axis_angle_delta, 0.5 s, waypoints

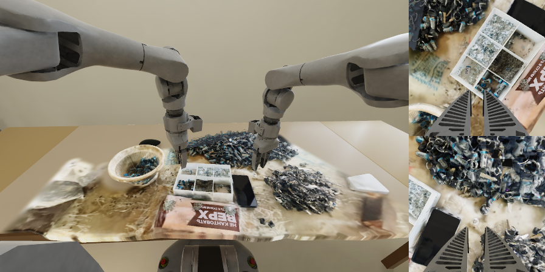R 329 -229 68, 2 0 -100, 45 -89 1, 34. L 289 118 122, 5 0 -100, -87 -49 -4, 26. Base. Camera -230 25 598, 84 0 -55, 0 -100 0

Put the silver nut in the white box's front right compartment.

right position: 0.5 0.2 -1.6; rotation: -0.11 0.06 -0.99 2.3; gripper: 3.5
left position: -9.3 6.3 3.3; rotation: 0.00 0.23 0.97 15.1; gripper: 3.4
base: 0.0 0.0 0.0
